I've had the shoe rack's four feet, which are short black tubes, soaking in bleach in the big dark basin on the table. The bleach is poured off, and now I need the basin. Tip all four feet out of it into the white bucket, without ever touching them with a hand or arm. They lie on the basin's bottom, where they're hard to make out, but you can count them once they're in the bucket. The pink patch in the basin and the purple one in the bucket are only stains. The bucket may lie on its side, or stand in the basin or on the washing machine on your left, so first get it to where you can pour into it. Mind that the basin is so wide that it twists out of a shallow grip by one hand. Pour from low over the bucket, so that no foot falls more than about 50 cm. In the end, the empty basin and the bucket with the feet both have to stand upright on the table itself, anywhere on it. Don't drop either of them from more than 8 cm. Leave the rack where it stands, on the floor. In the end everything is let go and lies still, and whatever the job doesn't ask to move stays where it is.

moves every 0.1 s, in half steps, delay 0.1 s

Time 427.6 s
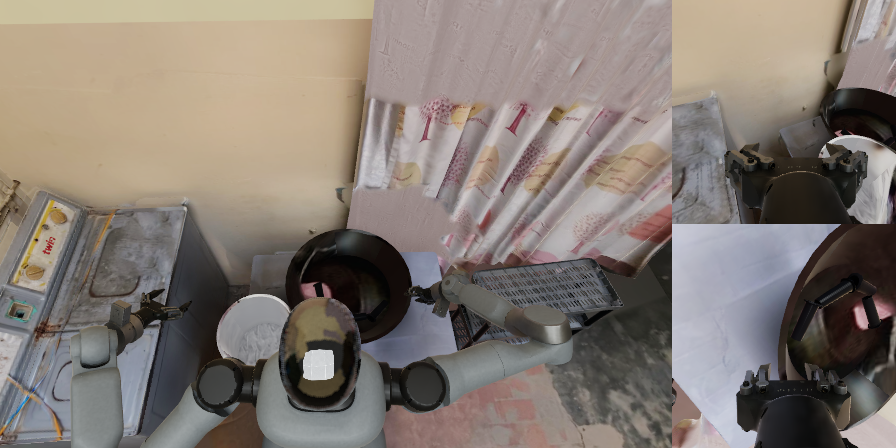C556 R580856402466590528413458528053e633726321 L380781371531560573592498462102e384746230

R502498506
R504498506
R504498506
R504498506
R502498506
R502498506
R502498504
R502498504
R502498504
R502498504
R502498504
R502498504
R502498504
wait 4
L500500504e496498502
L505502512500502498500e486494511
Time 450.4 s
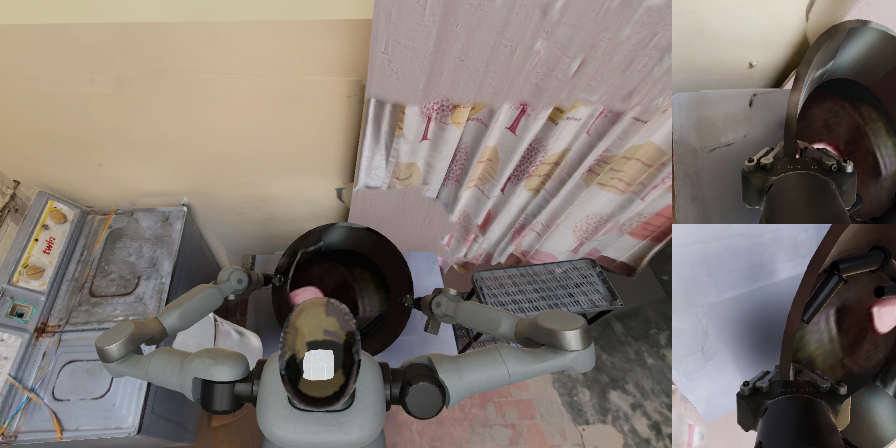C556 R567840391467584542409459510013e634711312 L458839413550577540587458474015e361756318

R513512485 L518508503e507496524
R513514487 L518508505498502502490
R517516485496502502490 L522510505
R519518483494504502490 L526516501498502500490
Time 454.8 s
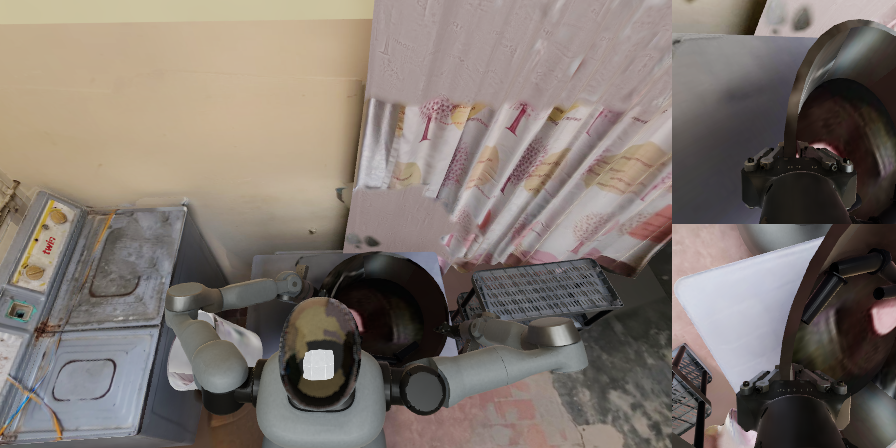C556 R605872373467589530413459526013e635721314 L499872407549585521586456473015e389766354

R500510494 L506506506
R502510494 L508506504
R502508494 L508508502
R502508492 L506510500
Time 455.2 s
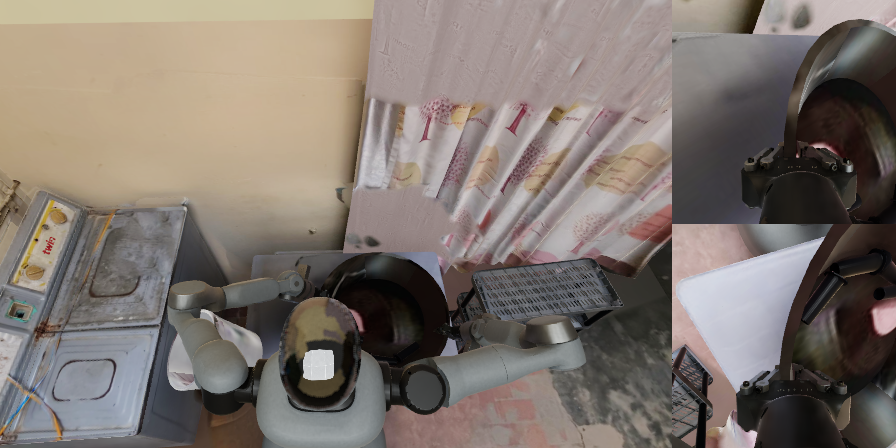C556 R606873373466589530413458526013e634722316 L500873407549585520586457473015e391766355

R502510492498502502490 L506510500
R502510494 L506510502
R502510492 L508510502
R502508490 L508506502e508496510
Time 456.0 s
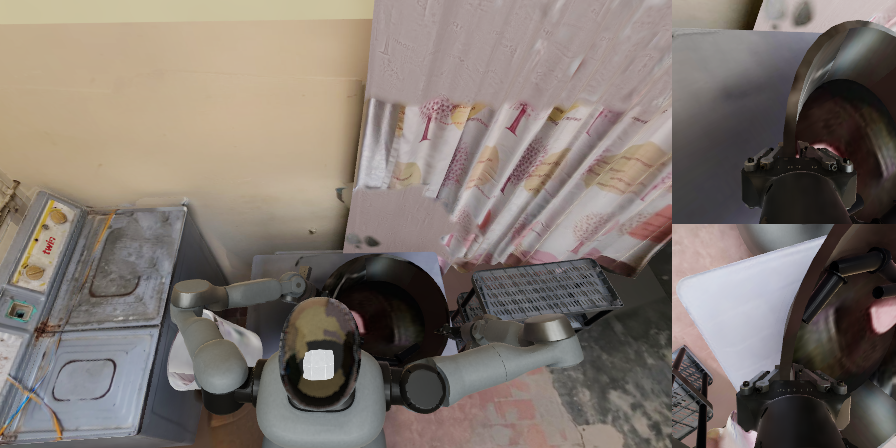C556 R606875373466589530413458527013e634723317 L500875407548585520586457473016e392766356

R500504490 L506498502
R500504490 L506498502
R500504490 L506498500
R500504490 L506498500500500498528
R500504490 L506498502500500498528
R502504494 L506498500500502500523
R506502496 L506498500500502500507
R506502498 L504498498
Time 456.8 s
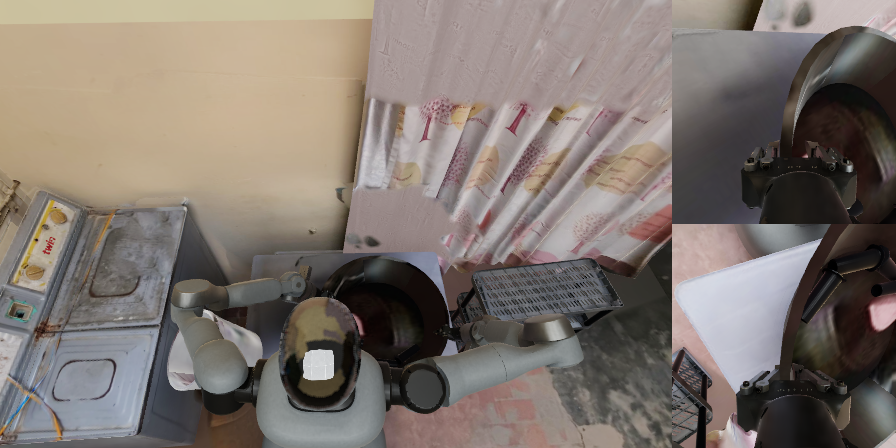C556 R606875372465589530414457527013e634723317 L501875408549585520586457473042e392766356

R506502498
R506502498
R506502498 L498464494500500500510
R506502498 L492426492500500500510
R506502498 L482398491502500498507
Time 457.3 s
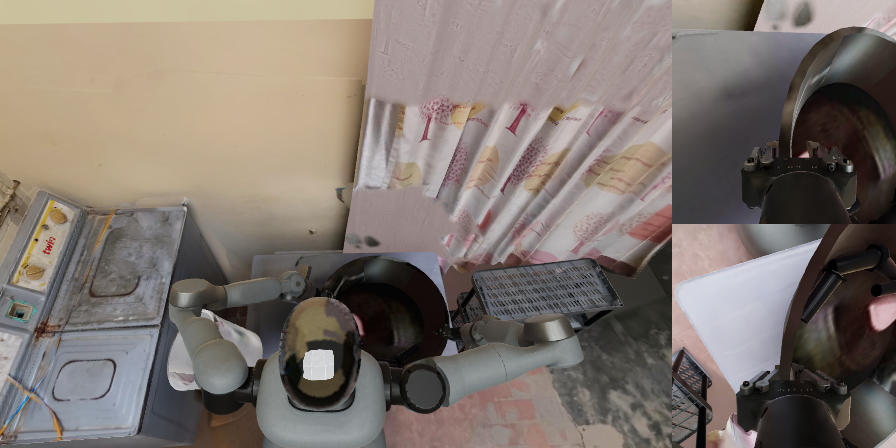C556 R606875372465589530414457527013e634723317 L499868407548586520587458474050e389763355

R506502498 L473394481
R504502498 L461400472498496496500
R504502498 L457400470498492496500
R504502498 L446408469498490496500
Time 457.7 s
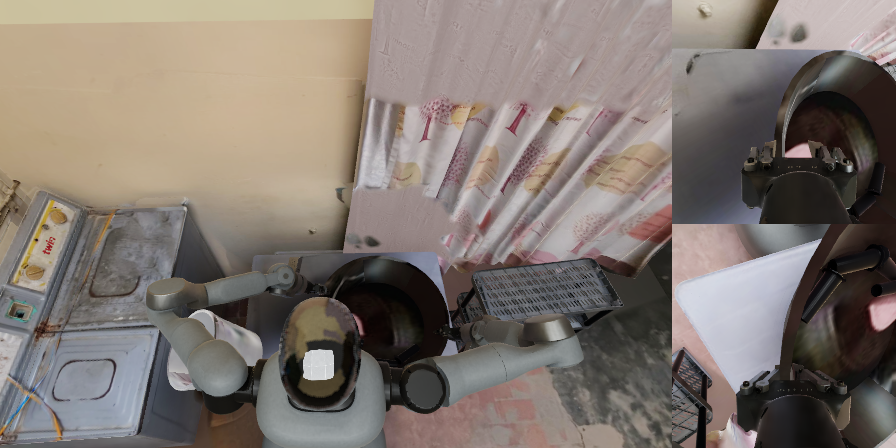C556 R606875372465589530414457527013e634723317 L489848403548585521587456478051e377753348

R504502498 L448408464498490494500e439462435
R504502498 L442412465496490496500e440462427
R504502498 L442414463496490496500
R504502498 L438418465498490496500
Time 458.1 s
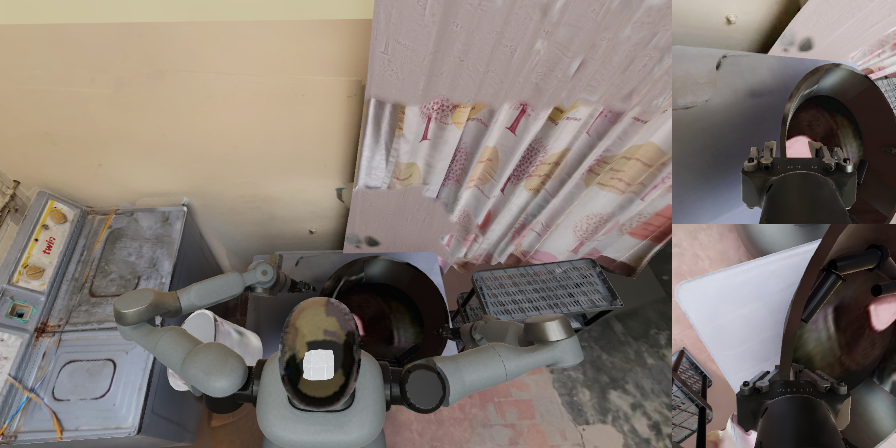C556 R606875372465589530414457527013e634723317 L477831397548585523588453488051e365744334

R504502498 L434418465498488496500
R504502498 L434420465498490498500
R504502498 L432420465498490498500
R504502498 L432422465498490496500
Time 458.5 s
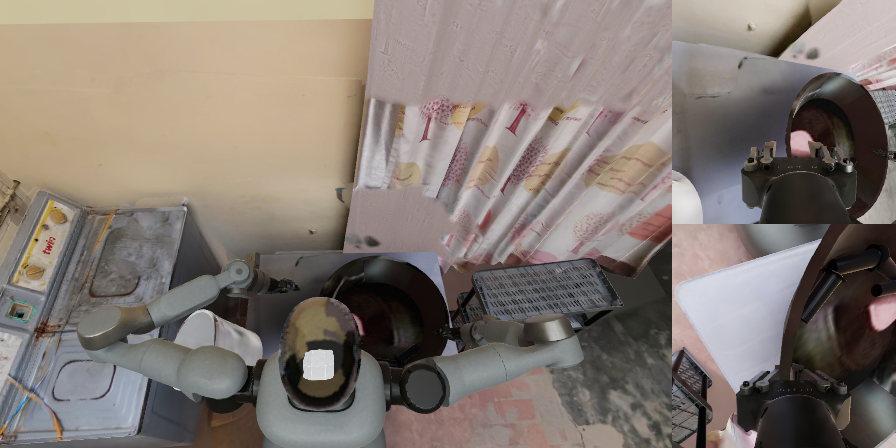C556 R606875372465589530414457527013e634723317 L462815390548584524587451497051e356734316

R504502498 L430424467500492498500
R504502498 L432428469500492498500
R504502498 L437432471500492498500
R504502498 L463462484
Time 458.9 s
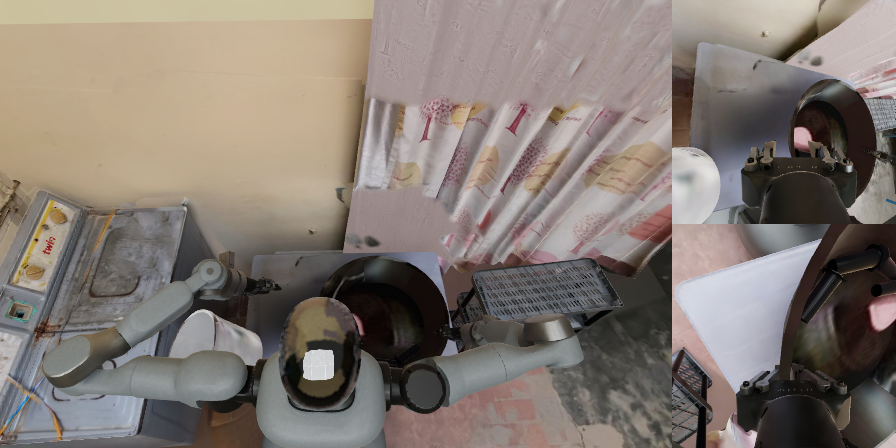C556 R606875372465589530414457527013e634723317 L448800383548584526586449504051e353727298

R504502498 L490488496
R504502498
R504502498
R504502498
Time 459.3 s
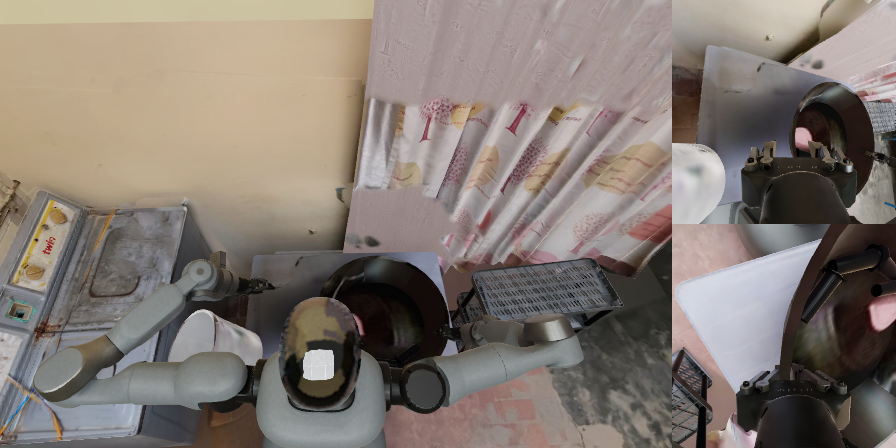C556 R606875372465589530414457527013e634723317 L446799382548584527586449504051e353725292

R504502498
R504502498
R504502498
R504502498 L496502502e500500500
R504502498 L486510503498496496500e500494490
R504502498 L470522503496490492500e501486474
R504502498 L450532502496484492500e504478460
R504502498 L432538499496480490500e506468452
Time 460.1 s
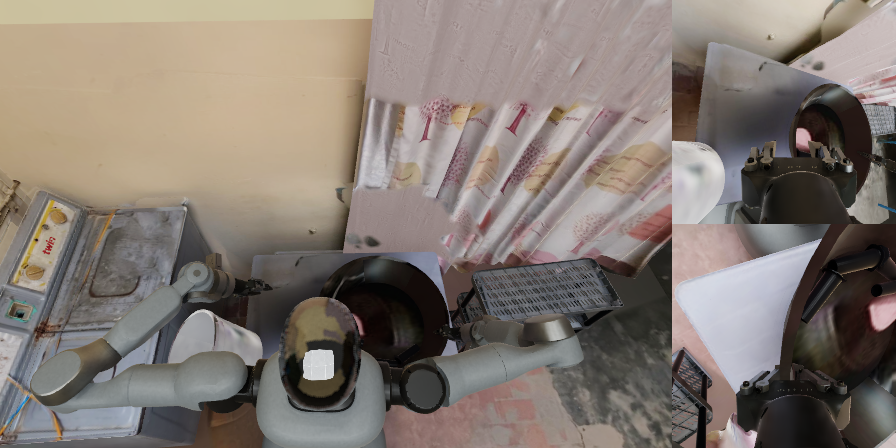C556 R606875372465589530414457527013e634723317 L441802383550582528583446509051e353722287

R504502498 L416546492494478490500e510456447
R504502498 L399550481494478494500e514444449
R504502498 L389544473494480496500e518434453
R504502498 L384538461494482498500e522426461
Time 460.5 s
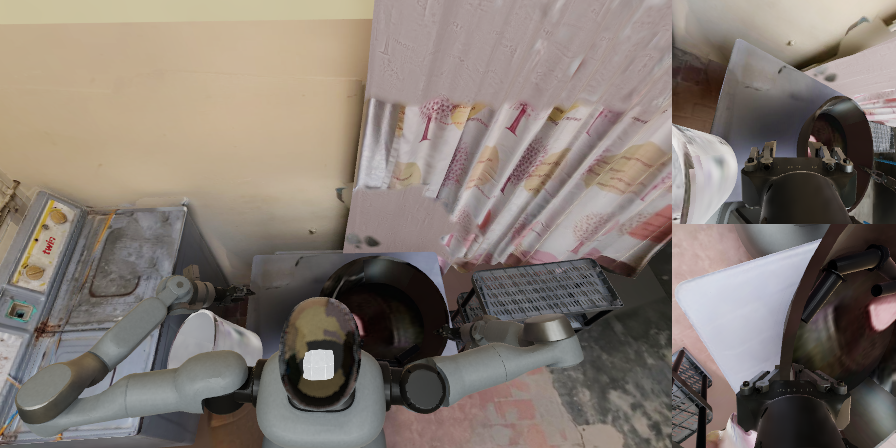C556 R606875372465589530414457527013e634723317 L423811379551579533578441522051e356712278

R504502498 L380532452494484500500e526422467
R504502498 L383524444494486504500e529420477
R504502498 L393514441494490506500e531422486
R504502498 L409504444494494504500e530430495
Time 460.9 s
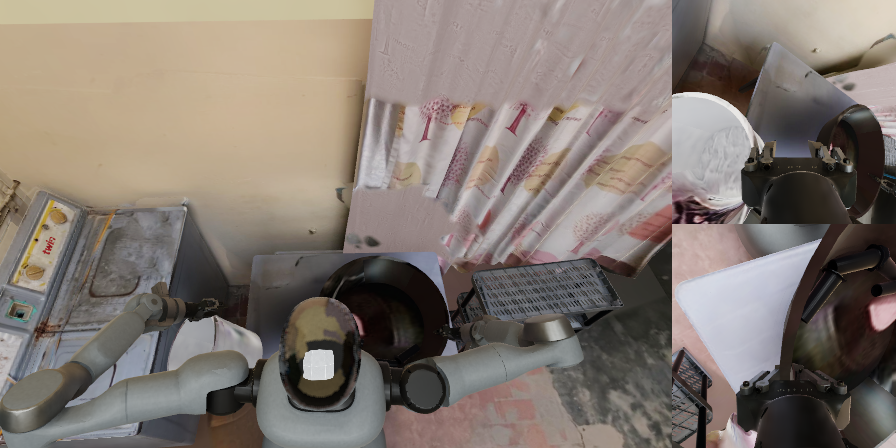C556 R606875372465589530414457527013e634723317 L401815368547581534576443531051e361697272

R504502498 L424498452496496504500e526442501
R504502498 L442498461496498504500e520456503
R504502498 L467498476e512474503
R504502498 L486500491e504490502
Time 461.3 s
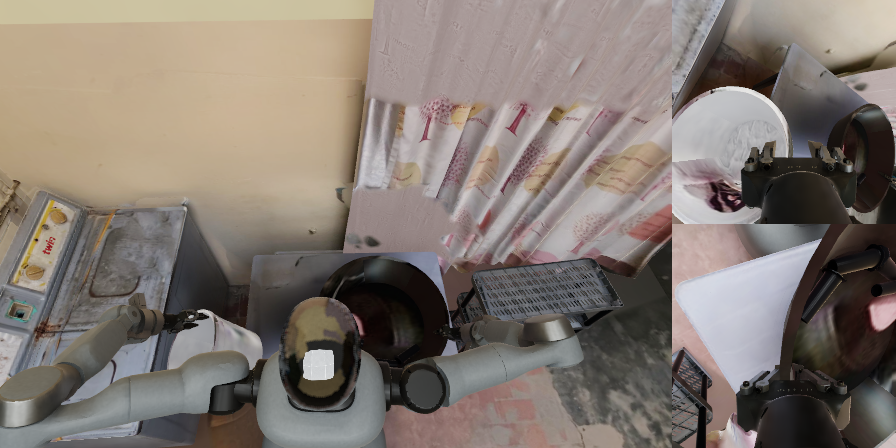C556 R606875372465589530414457527013e634723317 L390814360545583533577445533051e366688272

R504502498 L494500500
R504502498
R504502498
R504502498
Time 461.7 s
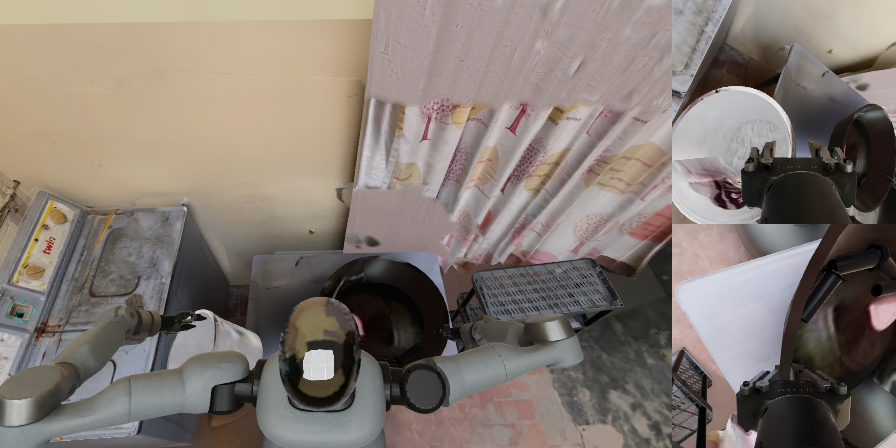C556 R606875372465589530414457527013e634723317 L389814360545583533577445533051e366687273

R504502498
R504502498
R504502498
R504502498
R504502498 L506512502
R504502498 L512522501
R504502498 L516528499498500502500e496488538
R504502498 L516528497e498482544
R504502498 L512516497
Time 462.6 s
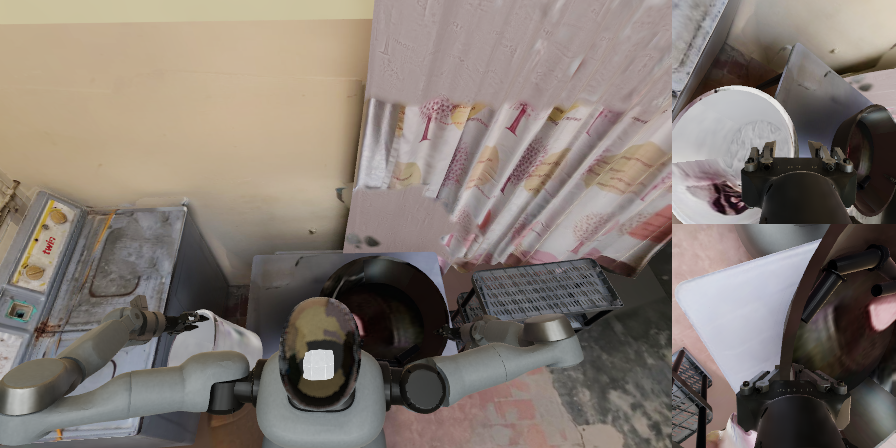C556 R606875372465589530414457527013e634723317 L391818360544584533577446533052e365687276

R504502498 L512516499
R504502498 L514520503
R504502498 L518526499e496498532
R504502498 L516526497e496494536
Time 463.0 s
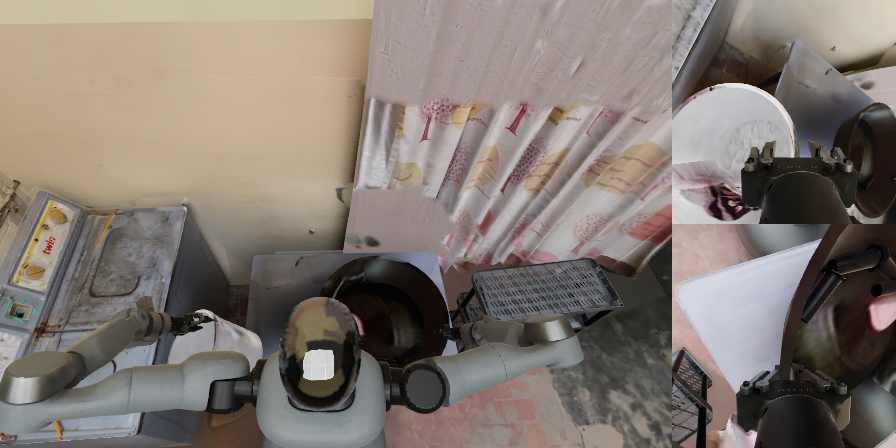C556 R606875372465589530414457527013e634723317 L394823361544584533578446533052e364687281

R504502498 L516522497
R504502498 L518522499498500502500
R504502498 L516524499
R504502498 L520524501
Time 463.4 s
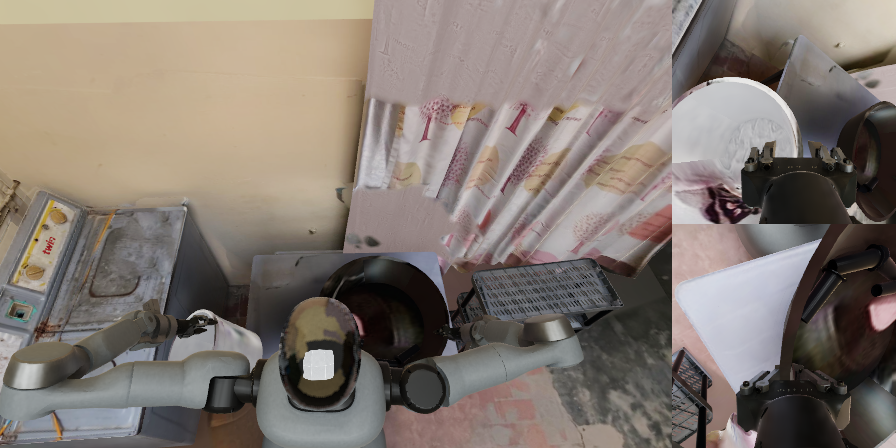C556 R606875372465589530414457527013e634723317 L397828361543584532578447534052e362688286

R504502498 L518526499
R504502498 L516524497e493510520
R504502498 L514522495500500500493e495508520
R504502498 L514518499500500500493
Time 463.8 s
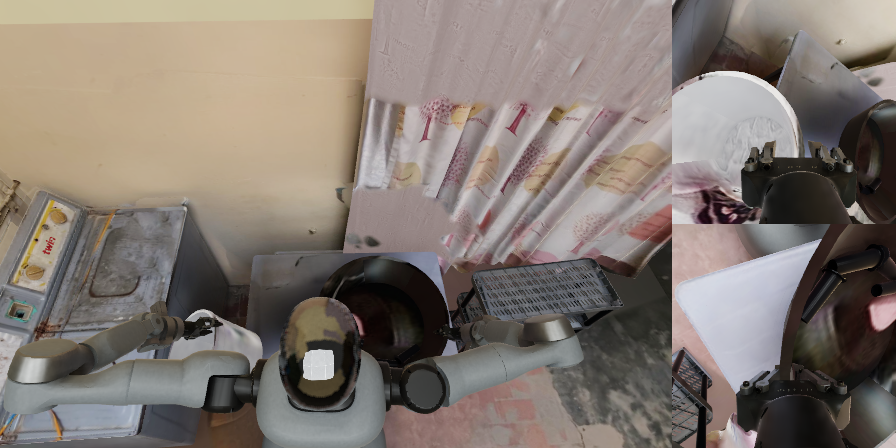C556 R606875372465589530414457527013e634723317 L399833361543584532578447534050e361692288

R504502498 L516518499500500500495
R504502498 L512516499
R504502498 L512516497
R504502498 L510516496
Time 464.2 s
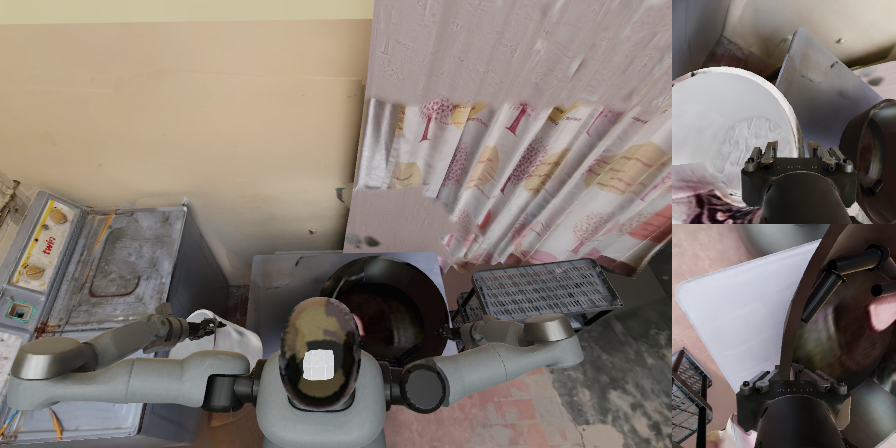C556 R606875372465589530414457527013e634723317 L402836361543584533578447533045e359694290

R504502498 L510514496
R504502498 L506512496
R504502498 L506510496498500500495
R504502498 L504510496498500500495
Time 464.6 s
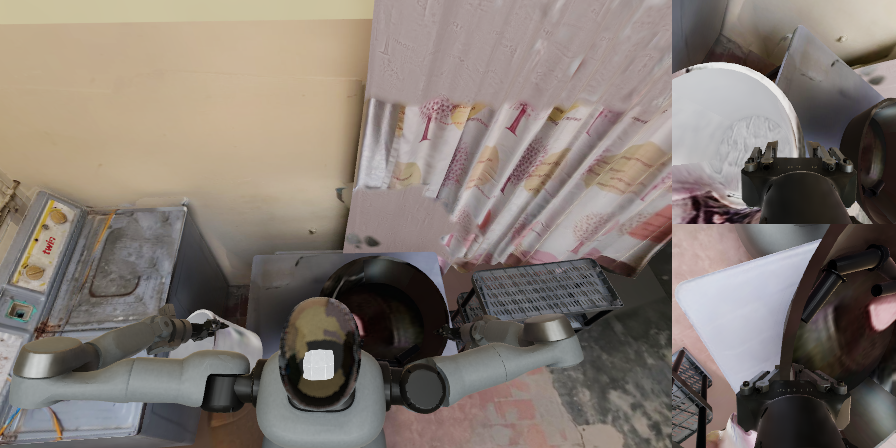C556 R606875372465589530414457527013e634723317 L403838361543584532578447533045e359696291

R504502498 L506510498
R504502498 L504510498
R504502498 L504510498
R504502498 L504510498
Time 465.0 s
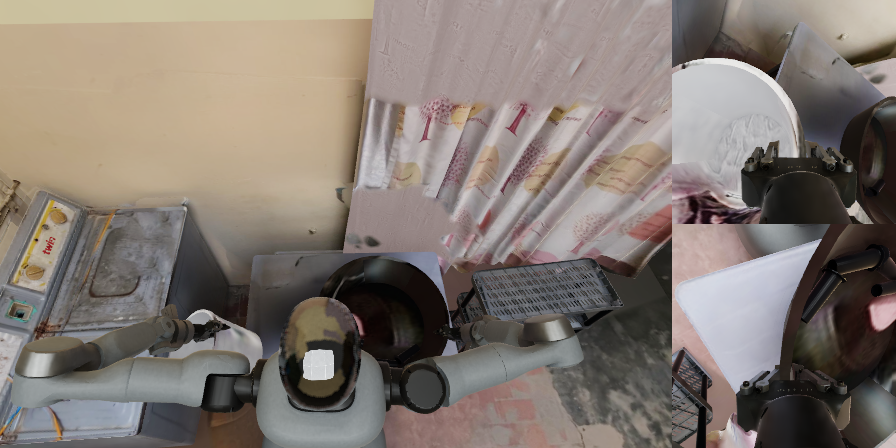C556 R606875372465589530414457527013e634723317 L405839361543584532578447534041e358698291

R504502498 L504510496
R504502498 L504510496
R504502498 L504512496
R504502498 L504512496
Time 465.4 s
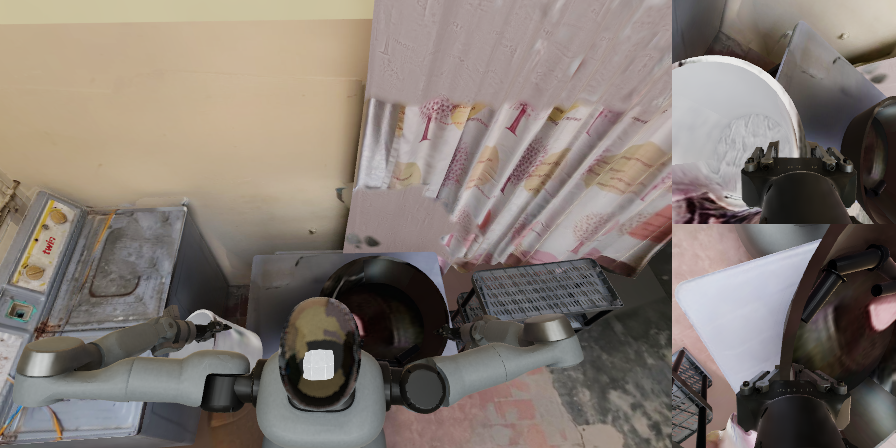C556 R606875372465589530414457527013e634723317 L406841361543584532578447534041e357699292

R504502498 L502510496
R504502498 L500508496
R504502498 L500506496500500500460
R504502498 L498504496500500500460
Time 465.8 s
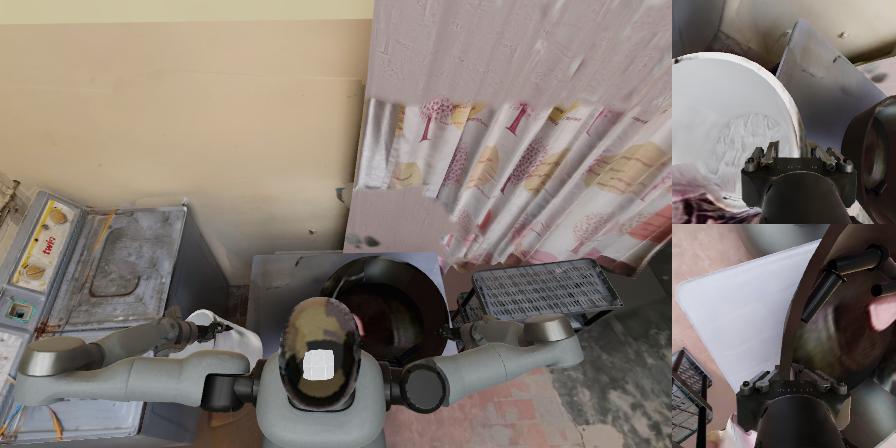C556 R606875372465589530414457527013e634723317 L407842361543584532578447534035e357700292

R504502498 L498502498500500500471
R504502498 L494504496498500502489
R504502498 L494504496498500502490
R504502498 L494504496500498502490
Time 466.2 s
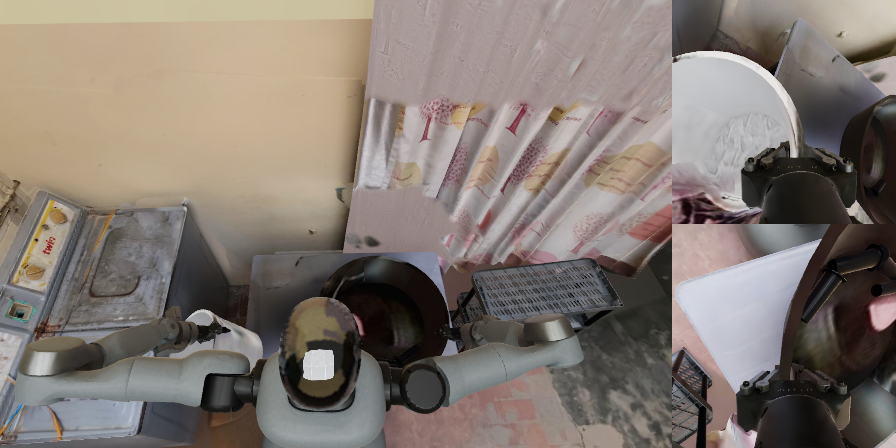C556 R606875372465589530414457527013e634723317 L407842361544584532578447533011e357700292

R504502498 L494504496
R504502498 L496504496
R504502498 L496504498
R504502498 L494504498
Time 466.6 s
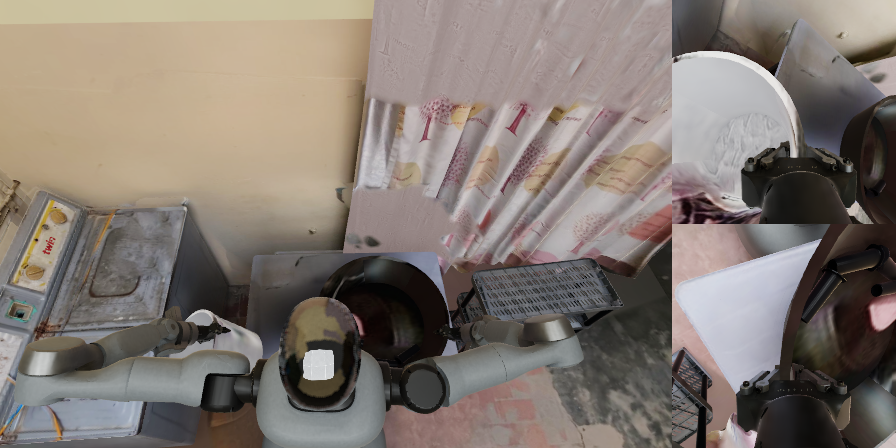C556 R606875372465589530414457527013e634723317 L407842361544584533578447533010e357700292

R504502498 L494504496
R504502498 L496504496
R504502498 L496504496
R504502498 L494504498
R504502498 L504490500498500504490
R504502498 L512476503498500508490
R504502498 L523466511499500516491
R504502498 L529462523501502522493
R504502498 L527464525501502524494
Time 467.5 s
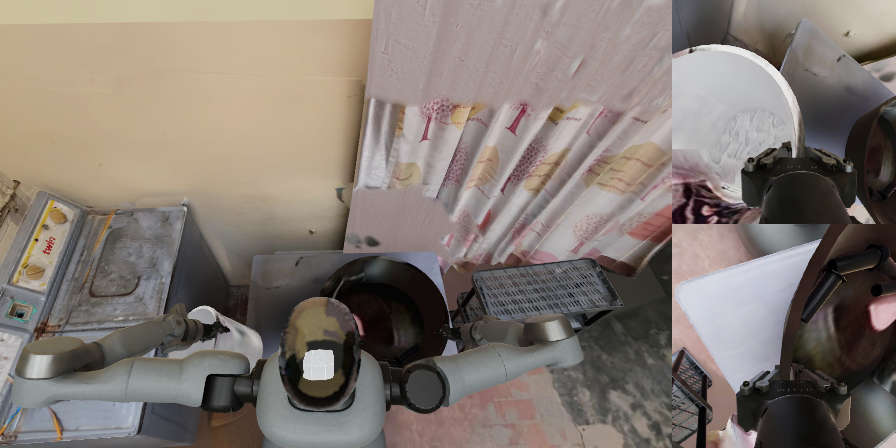C556 R606875372465589530414457527013e634723317 L410838362534589530583457535006e358698291

R504502498 L525468523501502524494
R504502498 L527470523501502524495
R504502498 L529472523501502524495
R504502498 L529474523503502522495
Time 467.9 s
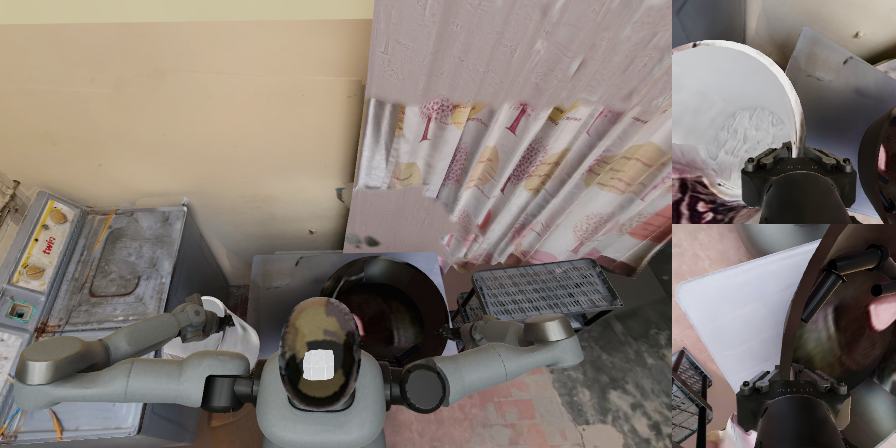C556 R606875372465589530414457527013e634723317 L413833365516594529590474536005e357702292

R504502498 L535474522503502520496
R504502498 L533474522501502522496
R504502498 L533474524501502524496
R504502498 L531476525501502518496
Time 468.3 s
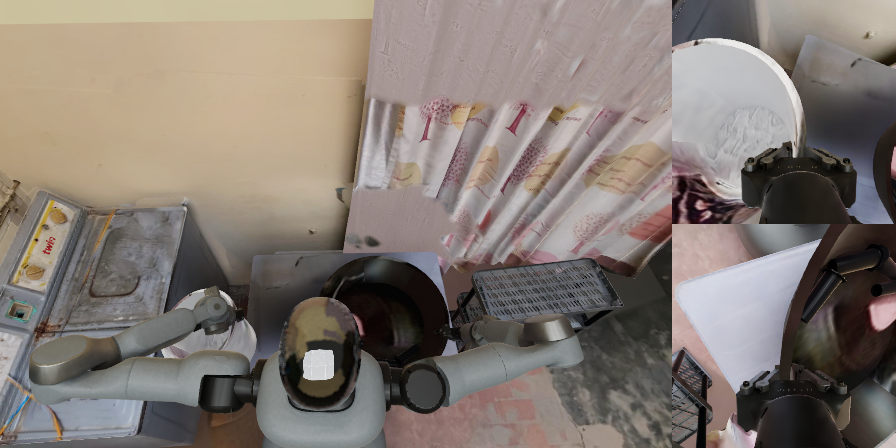C556 R606875372465589530414457527013e634723317 L419830368500596528593490535005e354718297

R504502498 L527478521501502514496
R504502498 L517480519503502514496
R504502498 L513486515502502510496
R504502498 L513486515502500508496
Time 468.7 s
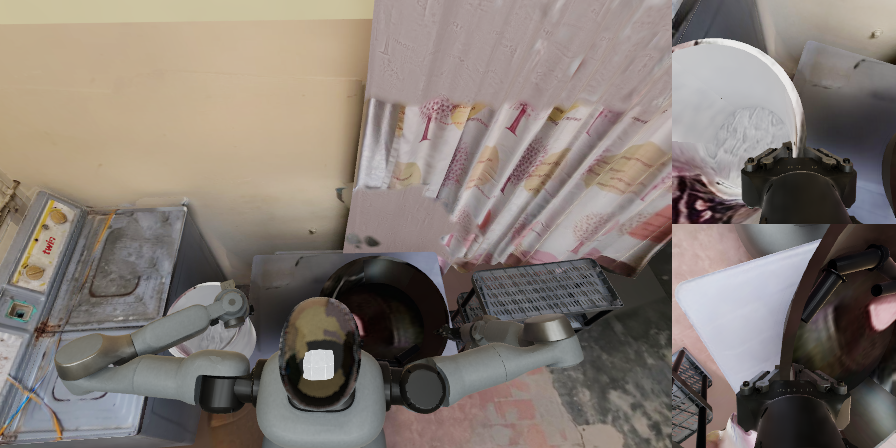C556 R606875372465589530414457527013e634723317 L423827371492596527594498535005e354735303

R504502498 L509486514502500510496
R504502498 L509486516502500510496
R504502498 L509486514502500508496
R504502498 L509490512500500506496e506490546
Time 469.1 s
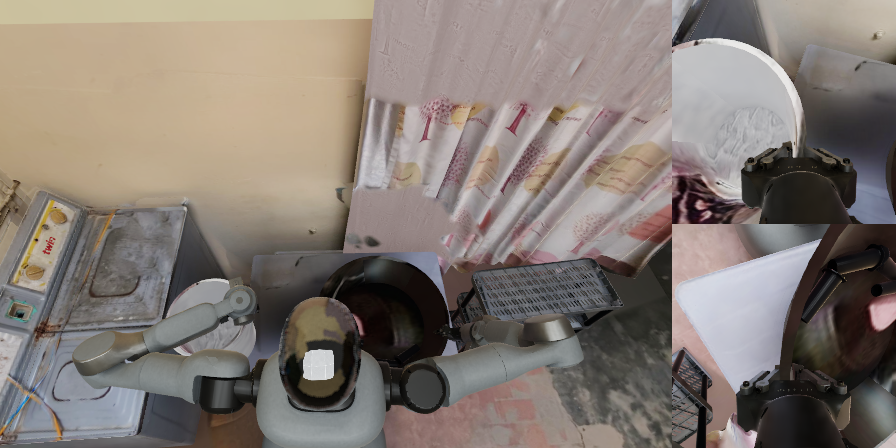C556 R606875372465589530414457527013e634723317 L425825373486595527594504534005e356745310

R504502498 L505490512500500508496
R504502498 L498492508500500508496
R504502498 L509484514501500512496
R504502498 L521478521501500518496
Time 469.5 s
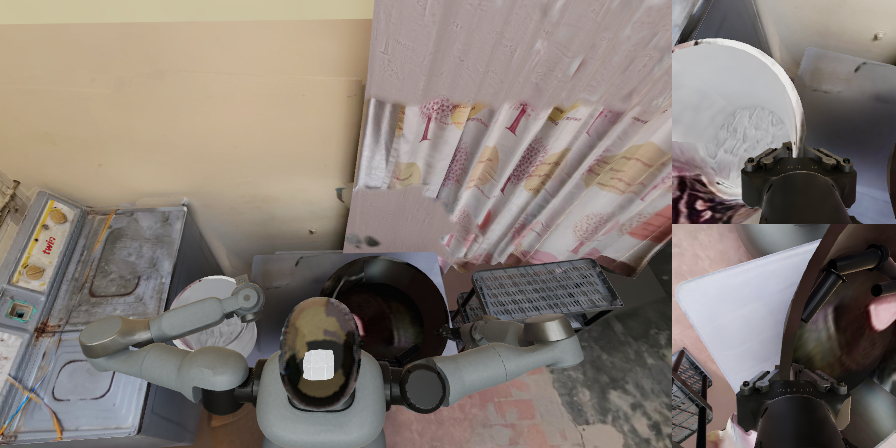C556 R606875372465589530414457527013e634723317 L428824374482595526593508535005e358739322

R504502498 L513480519501502516496e537414608
R504502498 L493484516503500514496e523442557
R504502498 L486492509502500506496
R504502498 L494498500
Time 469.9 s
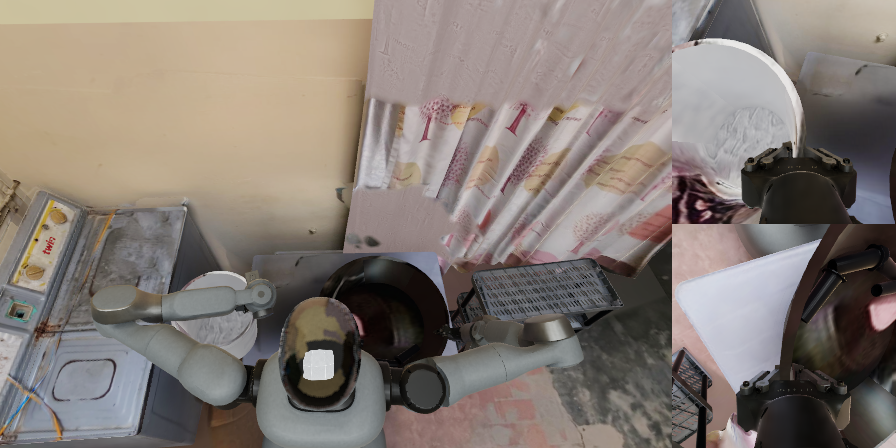C556 R606875372465589530414457527013e634723317 L430822376477593527593514534005e362729335

R504502498 L496496502
R504502498 L498496502
R504502498 L498496502
R504502498 L498496500
R504502498 L508498506
R504502498 L520498509500498502496
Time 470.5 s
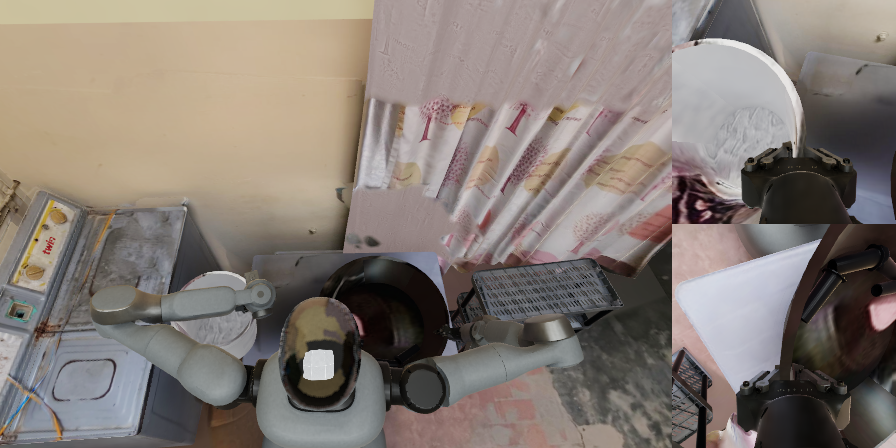C556 R606875372465589530414457527013e634723317 L430822376477593527593513534005e364729336

R504502498 L525498511e528480549
R504502498 L523498511502498502496
R504502498 L523500513
R504502498 L512500507
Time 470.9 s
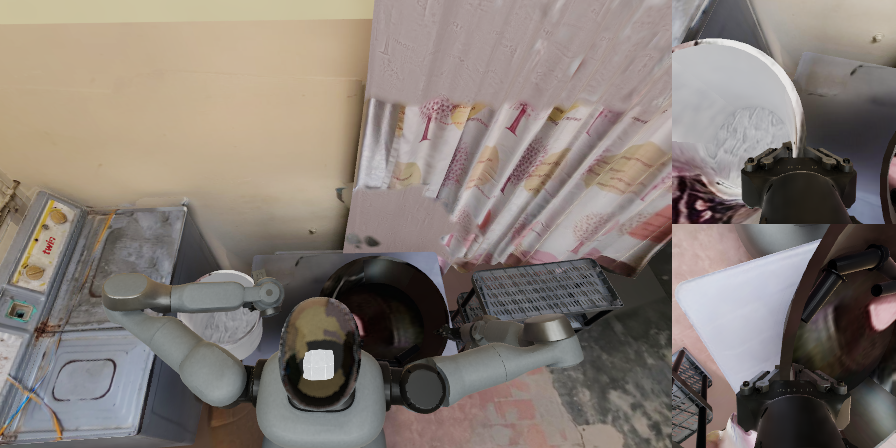C556 R606875372465589530414457527013e634723317 L436822378476593527593513535005e368726344

R504502498 L510502508500496500496e521468529
R504502498 L518504509e530460539
R504502498 L521504515502498502496
R504502498 L521506513502496502496
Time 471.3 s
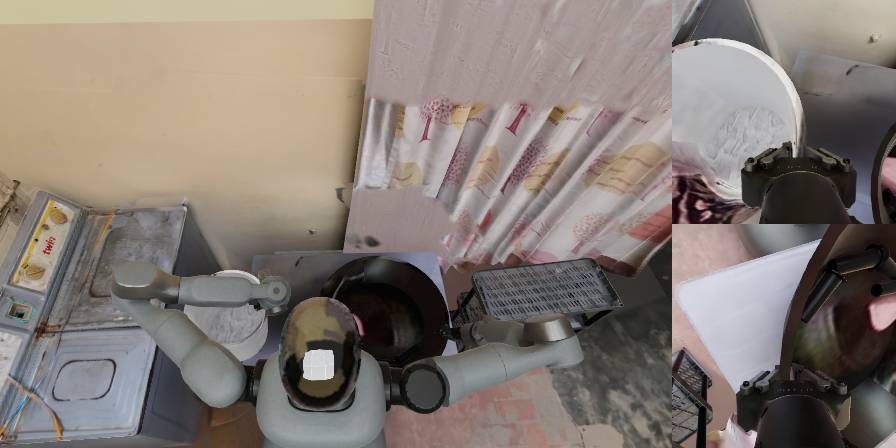C556 R606875372465589530414457527013e634723317 L441823380476593527592513537005e374722351

R504502498 L521508511
R504502498 L523506511502496500496e534478532
R504502498 L514502509e525470523
R504502498 L508506510
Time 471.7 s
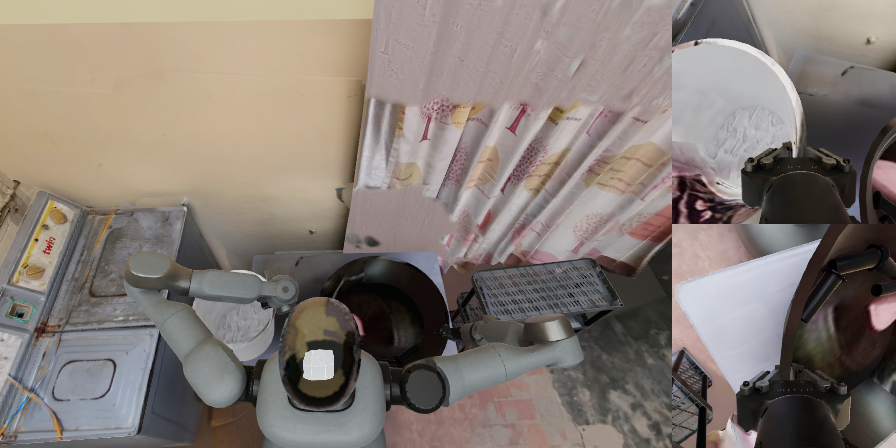C556 R606875372465589530414457527013e634723317 L445825381476593527591512539005e379721357

R504502498 L512512509500496500496
R504502498 L520514509
R504502498 L521512511502496500496e531498527
R504502498 L523512513504496500496e531498527
